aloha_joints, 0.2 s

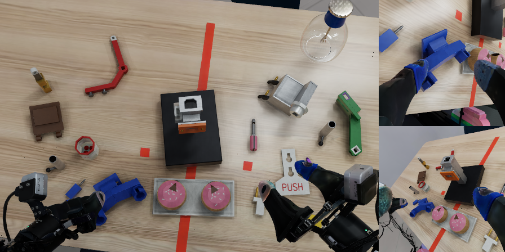R joints -49 53 14 113 74 36 -8, 221 -146 243, 65 73 -22, 52 -64 -57, 90. L joints 36 -59 27 103 -89 -3 -9, 172 173 83, 66 -38 -65, 16 -77 62, 53. Camera 60 -25 895, 32 4 -95, 12 -99 0
[0.625, -1.026, 0.477, 1.805, -1.548, -0.045, -0.162, 0.58, -0.849, 0.920, 0.252, 1.967, 1.287, 0.634, -0.135, 0.99]

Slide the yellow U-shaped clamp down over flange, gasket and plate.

[0.814, -0.837, 0.206, 1.861, -1.561, 0.018, 0.011, 0.57, -0.849, 0.920, 0.252, 1.967, 1.287, 0.634, -0.135, 0.99]
